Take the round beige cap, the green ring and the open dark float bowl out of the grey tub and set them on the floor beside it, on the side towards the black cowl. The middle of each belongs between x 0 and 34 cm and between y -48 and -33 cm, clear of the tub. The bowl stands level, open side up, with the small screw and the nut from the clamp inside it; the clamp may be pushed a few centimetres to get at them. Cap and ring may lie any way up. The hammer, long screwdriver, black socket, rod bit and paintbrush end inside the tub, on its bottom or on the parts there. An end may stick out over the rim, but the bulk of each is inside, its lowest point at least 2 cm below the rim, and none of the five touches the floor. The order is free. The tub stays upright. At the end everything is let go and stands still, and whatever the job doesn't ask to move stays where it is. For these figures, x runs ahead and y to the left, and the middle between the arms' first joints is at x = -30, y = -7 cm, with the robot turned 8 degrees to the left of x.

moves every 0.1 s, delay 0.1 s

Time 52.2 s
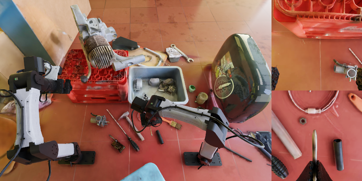C557 R517706327499600509599500515007 L406661355503588548600498497094

R516457567502472503495
R514474570501471501495
R513488570500470501495
R511491572500470502495
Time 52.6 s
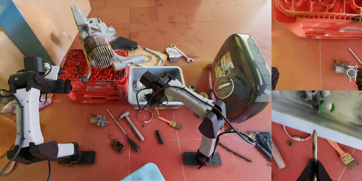C557 R525696352497599510594499534007 L406661355503588548600498497094

R508495573502472504495
R505498575503473505495
R495515567503476505495
R486530560503478505495
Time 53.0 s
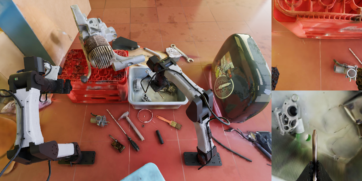C557 R530700378497599510584497554007 L406661355503588548600498497094

R478547540501481504495
R471555528501483505495
R473550518502489506495
R477545513504493507495
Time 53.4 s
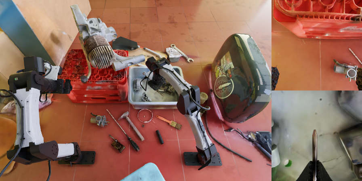C557 R530720389500600504574498567007 L406661355503588548600498497094

R480533509504496507495
R480522509504497508495
R479508511506498509495
R481503509505499508495
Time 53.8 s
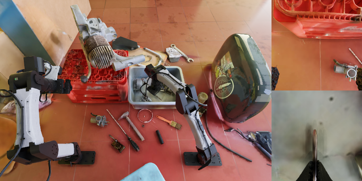C557 R530735389501600501572499570007 L406661355503588548600498497094

R483499506504499507495
R483496505503499507495
R484496505503499507495
R484496505503499507495
R484496504503499507495
R484496505503499507495
